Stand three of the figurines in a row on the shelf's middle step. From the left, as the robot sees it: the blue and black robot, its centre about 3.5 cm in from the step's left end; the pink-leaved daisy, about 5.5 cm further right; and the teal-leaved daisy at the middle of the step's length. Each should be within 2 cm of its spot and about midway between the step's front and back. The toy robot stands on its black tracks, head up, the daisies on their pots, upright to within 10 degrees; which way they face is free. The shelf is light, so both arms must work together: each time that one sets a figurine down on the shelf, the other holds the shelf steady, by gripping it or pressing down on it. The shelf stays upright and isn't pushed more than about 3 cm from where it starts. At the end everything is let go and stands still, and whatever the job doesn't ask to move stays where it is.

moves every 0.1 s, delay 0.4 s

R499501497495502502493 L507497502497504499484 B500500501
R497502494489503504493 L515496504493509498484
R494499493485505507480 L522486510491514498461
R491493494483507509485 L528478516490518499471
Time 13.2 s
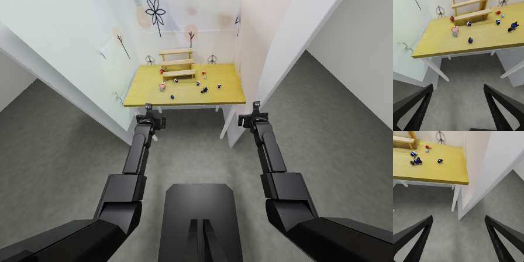C560 R576630350511554583599484498099e580606233 L437632350491555583599515500099e430606233

R489489496484507510479 L530477517490518498460
R491491496484507509488 L528481515489517498475
R494493496486506507485 L522488511490514499469
R493494498489505506492 L517494509492511499483
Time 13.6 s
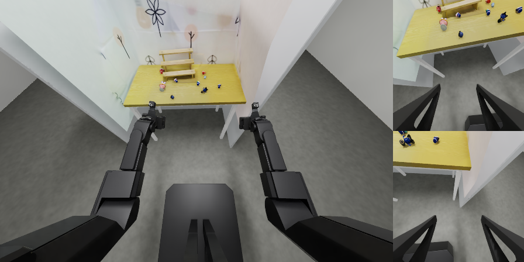C560 R575635344511575565599489495076e578606235 L446630351508568573598510481052e427604239

R494497498491505505490 L514498505493509499482
R495499499493504505495 L511500503493507500491
R497501500496502503500 L506501502496504500500
L502502501
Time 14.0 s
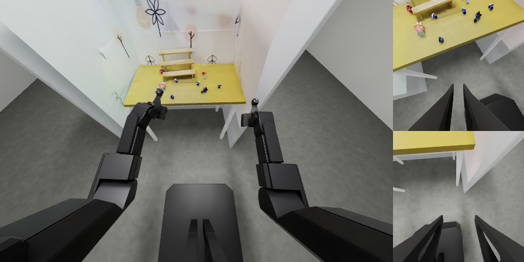C560 R573634341509589545599496489055e575606241 L456623356524575561592503460008e424600251

L500505498
L500504498
L500504498
R498500501 L501504498
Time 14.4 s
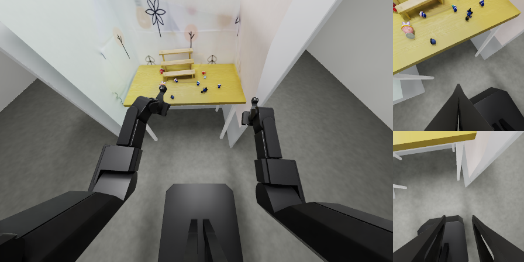C560 R572633341507591540599498487050e574605244 L459622357528578556589501455000e424598256

R498499501 L501503499
hold
hold
hold
hold
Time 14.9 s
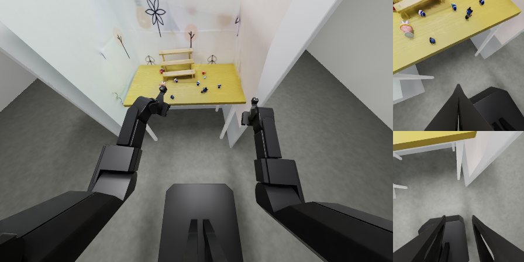C560 R572634341507592539599499486050e573605244 L459623357528579555589500454000e424598256

B505502500
B509504501
B514506501
B517508501
B519509501
B519509501
B519509501
B519509501
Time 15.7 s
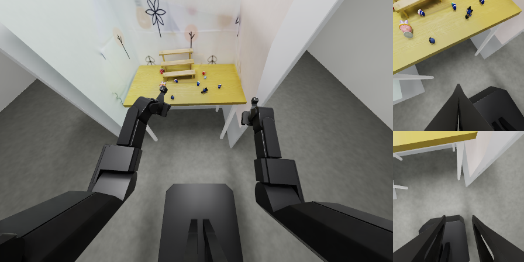C560 R571635343506592539599499488050e574606247 L458624357527579555590500456000e425599256

B519509501
B519510501
B519510501
B519510501
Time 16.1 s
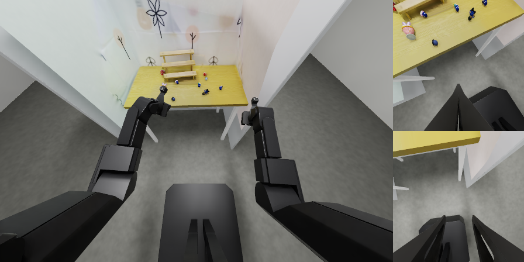C560 R571635344506592539599499488050e575607247 L458624357527579555590500456000e425599256

B519509501
B519509501
B519509501
B519509501
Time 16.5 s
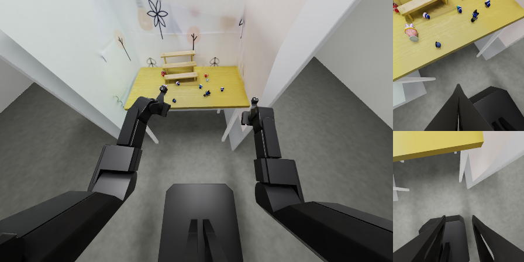C561 R576632340506592539599499487050e579604244 L463621355527579555589500455000e429596254

B519509501
B519509501
B519510501
B519510501
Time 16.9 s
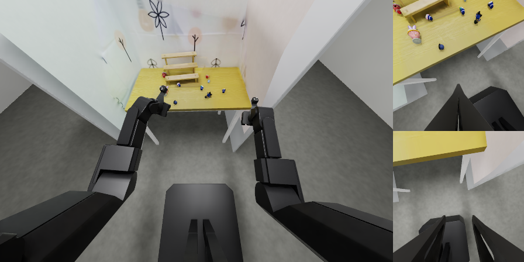C560 R572634343506592539599499486050e574606247 L459623359528579555589500454000e424598258

B519510501
B519509501
B519509501
B519509501
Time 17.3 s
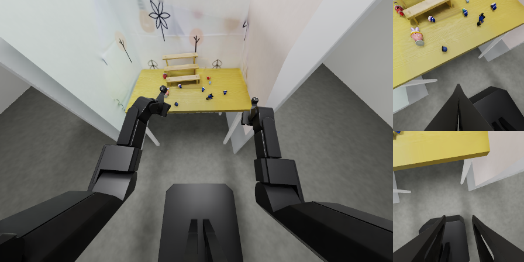C560 R574633343506592539599499487050e576605246 L461622358528579555589500455000e427597257

B519509501
B519509501
B520509501
B519509501
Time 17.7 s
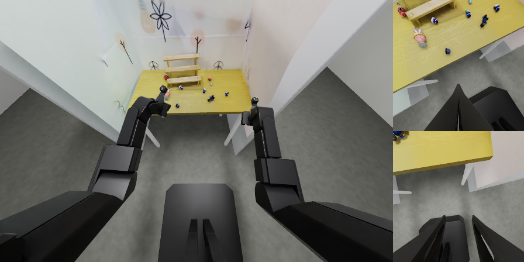C560 R571640342506592539599499488050e574611246 L458629356527579555590500456000e424604255

B519510501
B519510501
B519510501
B519509501
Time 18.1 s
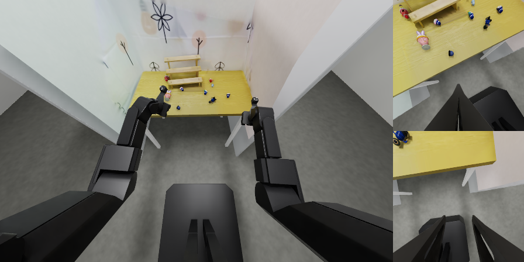C560 R573634341506592539599499486050e574605245 L460623356528579555589500455000e425598256

B519509502
B519509502
B519509501
B519509501
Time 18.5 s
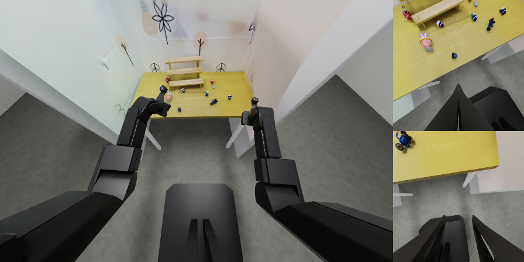C560 R570634343506592539599499487050e572606246 L457623358528579555589500455000e423598257

B519509501
B519509501
B519510501
B519510501
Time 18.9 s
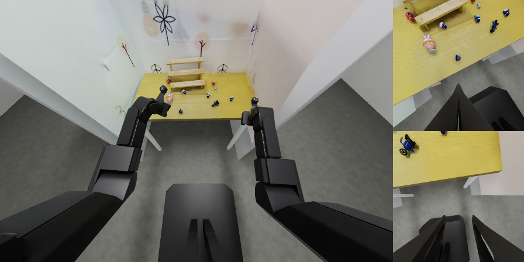C560 R572633343506592539599499487050e574605247 L459622358528579555589500455000e425598257

B519510501
B519509501
B519509501
B519509501
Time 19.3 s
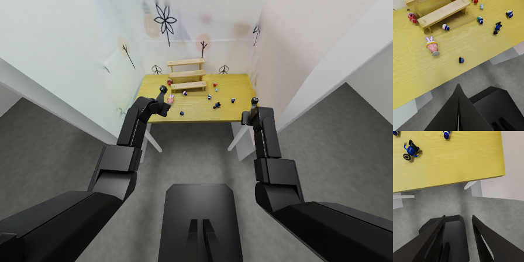C560 R572634341506592539599499487050e575605245 L459623356527579555589500455000e425598255

B519509501
B519509501
B519509501
B519509501
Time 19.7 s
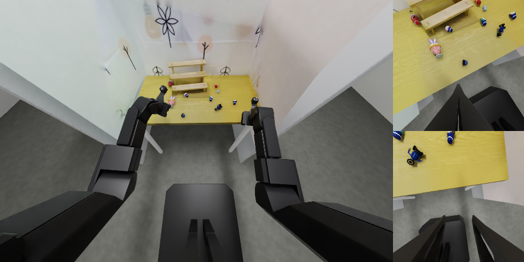C560 R570635339506592539599499487050e572607243 L458624355528579555589500455000e423600254

B519509501
B519510501
B519510501
B519510501
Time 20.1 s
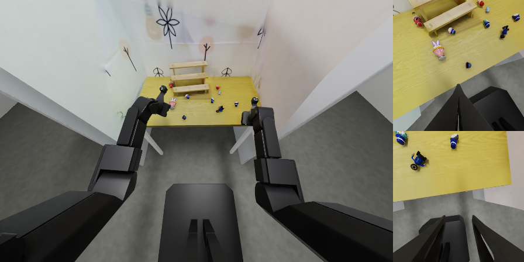C560 R574633347506592539599499487050e577605250 L461622361527579555589500455000e427597260

B520509501
B520509501
B520509501
B519509501
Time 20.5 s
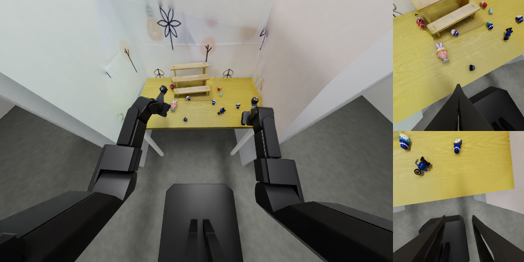C559 R573632343506592539599499486050e575604247 L461621358528579555589500455000e426596258

B519509502
B519509501
B519509501
B519510501
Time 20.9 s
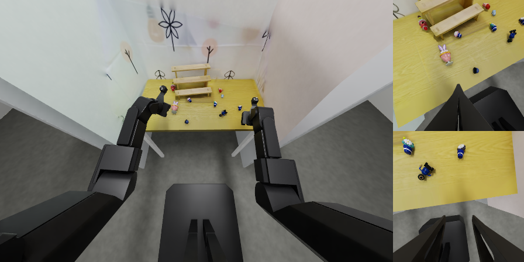C560 R570634343506592539599499487050e572605247 L457623358528579555589500455000e423598257

B519510501
B519510501
B519509501
B519509501
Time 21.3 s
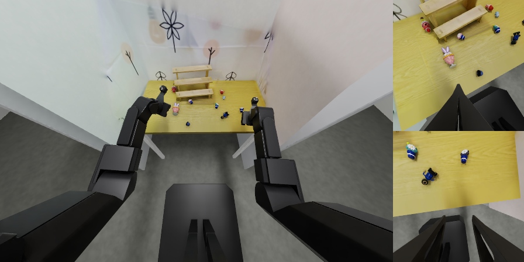C560 R573634343506592539599499487050e576606246 L460623358528579555589500455000e426598257

B519509501
B519509501
B519509501
B519509501
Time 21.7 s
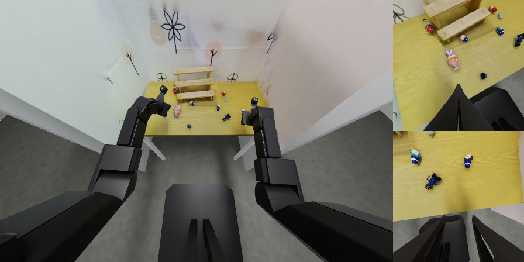C560 R572635342506592539599499487050e575606246 L459624357527579555589500455000e425599256

B519509501
B519509502
B519510502
B519510501
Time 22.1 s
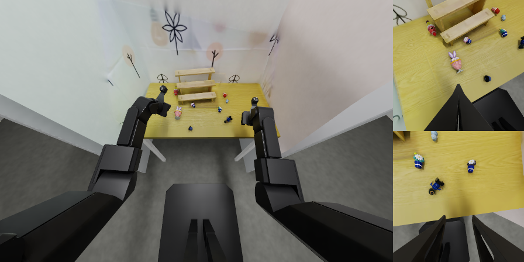C561 R573637343506592539599499488050e576608246 L460626356527579555590500456000e426601255

B519510501
B519509501
B519509501
B519509501
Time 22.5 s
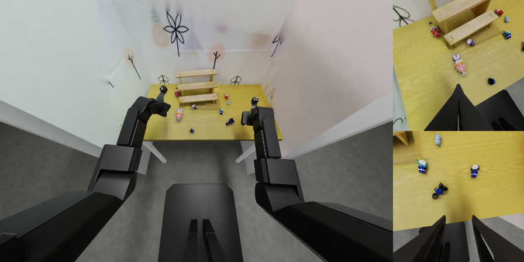C560 R572633343506592539599499487050e574604247 L459622358527579555589500455000e425597257

B519509501
B519509501
B519509501
B519509501
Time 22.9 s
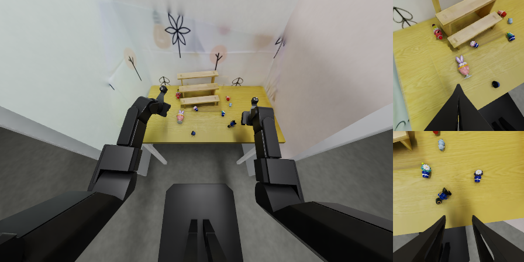C560 R574634343506592539599499488050e577606247 L461623357527579555590500456000e427598256

B519509501
B519510501
B519510501
B519510501
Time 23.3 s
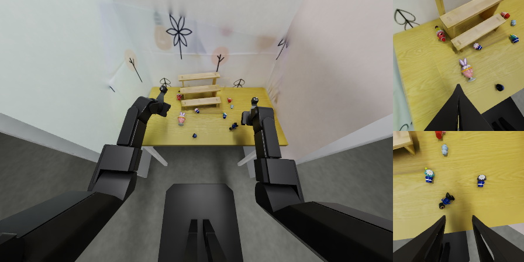C561 R571635341506592539599499486050e572606244 L458624357528579555589500454000e423599256

B519509501
B519509501
B519509501
B519509501
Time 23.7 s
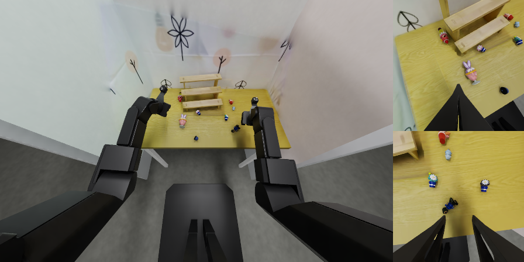C560 R574631344506592539599499487050e576602248 L461620359528579555589500455000e426595258

B519509501
B519509501
B519509501
B519509502
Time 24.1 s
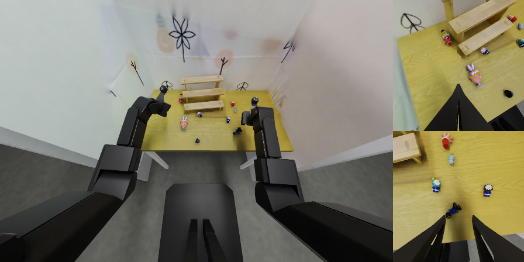C561 R572633342506592539599499486050e573605245 L459622357528579555589500455000e424598256

B519509501
B519510501
B519510501
B519510501
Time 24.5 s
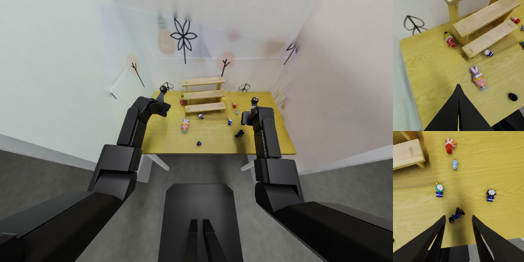C560 R572634344506592539599499487050e574606247 L459623358527579555590500455000e425599257

B519509501
B519509501
B519509501
B519509501
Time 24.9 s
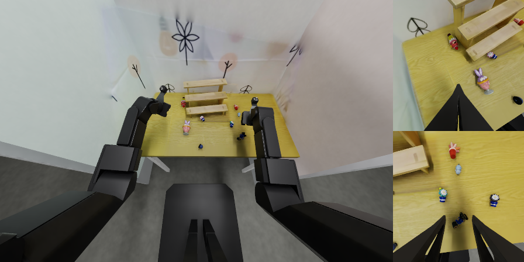C560 R570636338506592539599499486050e572608242 L457625353528579555589500455000e422600253

B519509501
B519509501
B519509501
B519509501
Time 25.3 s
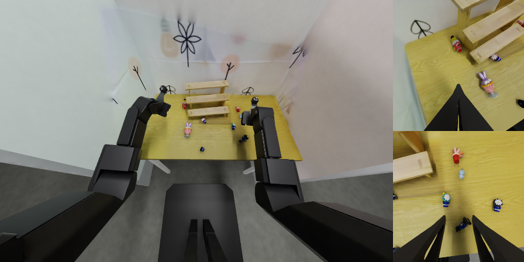C560 R572635343506592539599499487050e574606247 L459624357527579555589500455000e425599256

B519509502
B519510501
B519510501
B519510501
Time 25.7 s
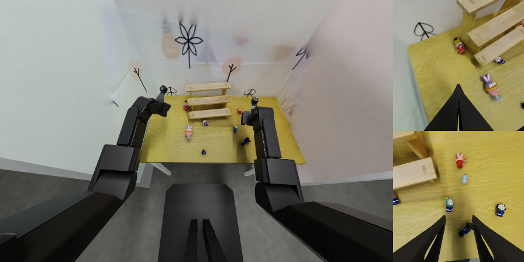C559 R575633345506592539599499487050e578605248 L462622359527579555589500455000e428597258

B515507501
B510505501
B506503501
hold
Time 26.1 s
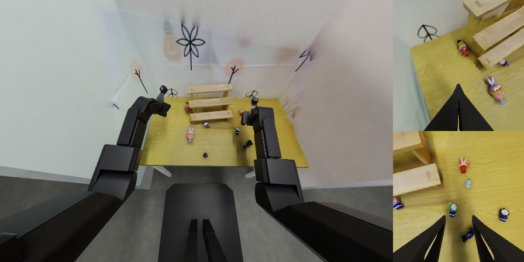C560 R574634342506592539599499487050e576605245 L461623357527579555589500455000e427598255

hold
hold
hold
R499502500495501502500 L508496509499501500500
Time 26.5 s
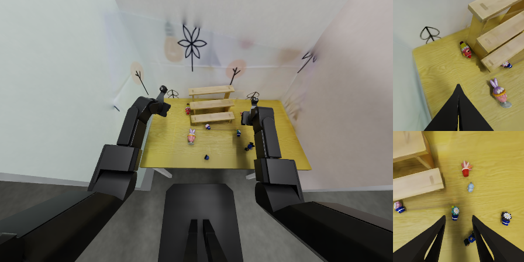C560 R570635344506592539599499488050e573607248 L457624358527579555590500456000e424599257

R498504501491502503500 L515494517499503501500
R497506505491502503500 L532486532498505501500
R497510503491501503500 L546483540497507501500
R497516499491501503500 L554481545496507502500
R498517498491502503500 L551482545495507503500
R498520497489502504500 L549487540495507502500
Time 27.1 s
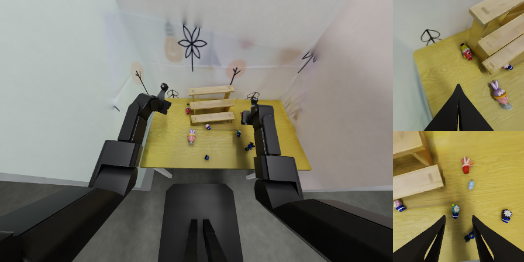C560 R570635345505595531599500486050e573606251 L460622364527580553589501454000e426596265

R497523497489502504500 L545491537495506503500
R497524496489502504500 L538498529494505503500
R495524493488502504500 L534501524494505503500
R495519494491502504500 L525505517495503503500
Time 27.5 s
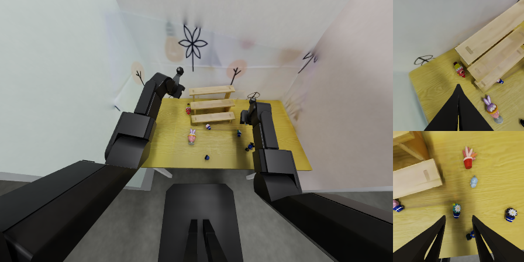C560 R570640344502598520599501484050e573604256 L479612383530583548584501445000e437584286

R494514495494501503500 L518508512495501503500
R496509496496501502500 L513511506495500503500
R497505498 L510511503496500502500
R498502500e504498502 L507508500
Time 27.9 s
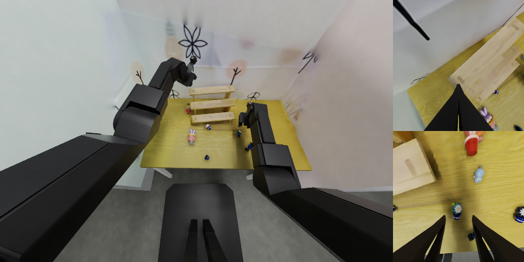C560 R569647343500600508598502482050e572603259 L491609394531585543581501441000e446570300

R498501500e504498501 L503505498
R500502499 L503503497
R502501499 L503501498
R502501499 L504501499e501497501
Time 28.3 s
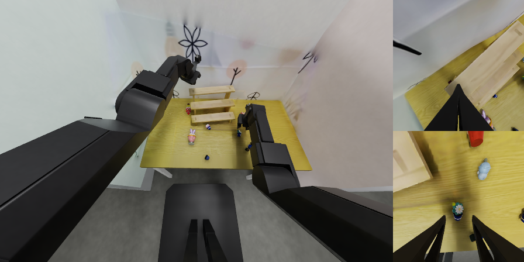C560 R568650342497600504598504480050e572603260 L495612397529587539581499441000e451561306

R502500500 L503500499
R502500500
hold
L502498501
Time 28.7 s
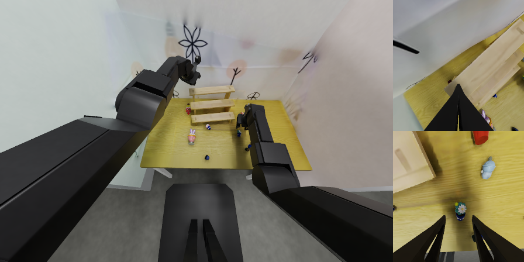C560 R567650342497600503598504481050e572603261 L495612397529587539581499441000e451560307

L501498501
hold
hold
hold
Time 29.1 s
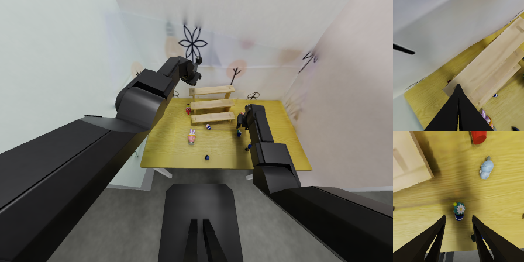C560 R567650342497600503598503481050e572603261 L496612397529588539580500440000e451560307

hold
R500506497500502500500
R500513495500503500500
R498520492499503500500
R497523491499503501500
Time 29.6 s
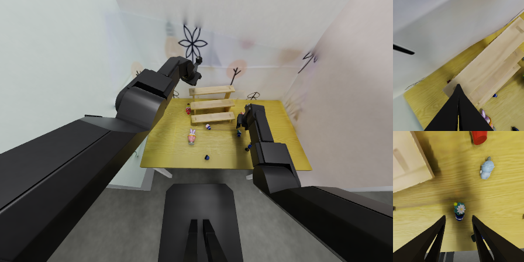C560 R567650342497600503598504481050e572603261 L496612397529588539580500440000e451560307

R497523490
R495522490497501501500
R494517492
R493513494
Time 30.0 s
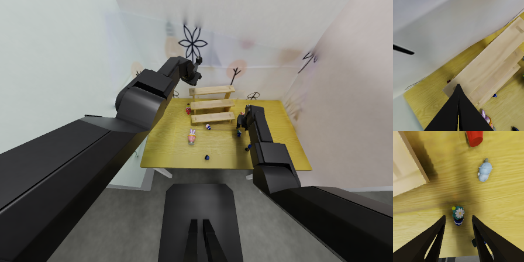C560 R569654343499600506597503477050e572603261 L496612396529588539580500440000e451560307

R493507496499500502460
R494505496499500502460
R494503496500500502464
R495503496500501501474
